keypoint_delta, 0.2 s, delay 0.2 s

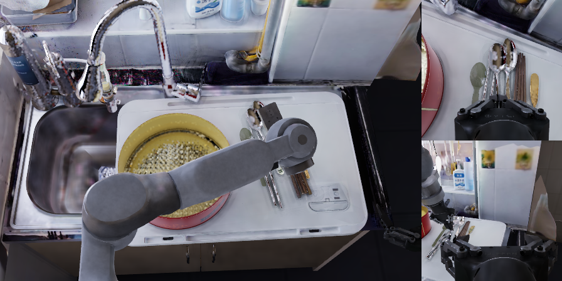R 395 936 346, -28 27 92, 95 -2 30, 102. L 143 1077 539, -3 90 44, 92 -15 37, 5. Camera 1095, 0 89 46, 100 0 0

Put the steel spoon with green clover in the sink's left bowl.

L447423497500501498507499505
